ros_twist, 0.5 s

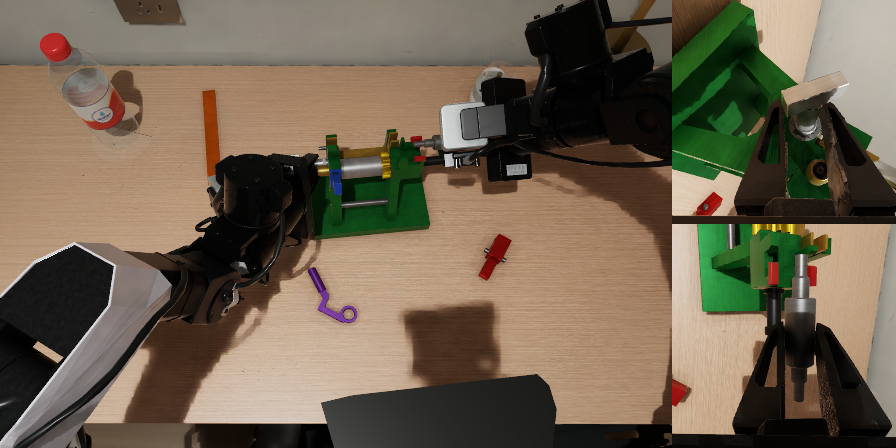R 391 -119 169, 36 50 -79, 91 -1 41, 18. L 417 51 89, 75 -45 -48, 54 0 84, 22. Camera 100 56 683, 37 -4 -93, -12 -99 0

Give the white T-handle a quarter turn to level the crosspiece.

right_twist: {linear: {x: 0.000, y: 0.000, z: 0.000}, angular: {x: 0.00, y: 0.00, z: 0.00}}
right_gripper: {position: 0.000}
left_twist: {linear: {x: 0.002, y: -0.004, z: 0.003}, angular: {x: -0.02, y: 0.13, z: 0.00}}
left_gripper: {position: 0.000}
